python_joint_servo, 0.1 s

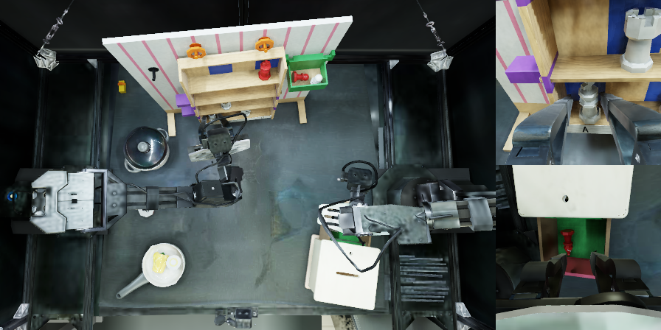R joints 6 -15 37 7 80 104, -50 -259 132, -9 -23 -97, 15 96 -25, 29. L joints 2 32 7 70 90 -127, 219 82 120, 94 24 -25, 24 -97 -5, 26. Camera 15 -2 855, 11 -1 -99, 0 -100 1
right.servo_j([0.099, -0.262, 0.654, 0.116, 1.388, 1.813])
right.gripper.move(0.029)
left.servo_j([0.042, 0.552, 0.122, 1.230, 1.568, -2.224])
left.gripper.move(0.026)

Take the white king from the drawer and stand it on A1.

right.servo_j([0.159, -0.314, 0.748, 0.105, 1.340, 1.878])
right.gripper.move(0.028)
left.servo_j([-0.032, 0.469, 0.189, 1.217, 1.575, -2.220])
left.gripper.move(0.025)
